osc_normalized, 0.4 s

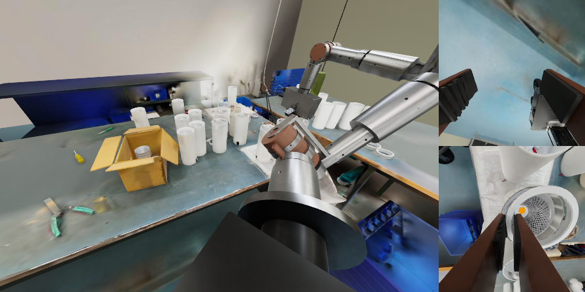R 210 -769 204, 8 -4 -100, 86 -50 9, 7. L 579 454 -47, 2 1 -100, 0 -100 -1, 72. Base. Head -54 34. Camera 116 -59 514, 47 -67 -57, -82 -58 0

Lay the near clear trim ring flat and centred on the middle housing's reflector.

[-0.023, 0.014, -0.006, 0.066, 0.116, -0.002, 0.93, 0.000, 0.000, 0.000, 0.000, 0.000, 0.000, -1.00, 0.000, 0.000, 0.000, 0.000, 0.000]
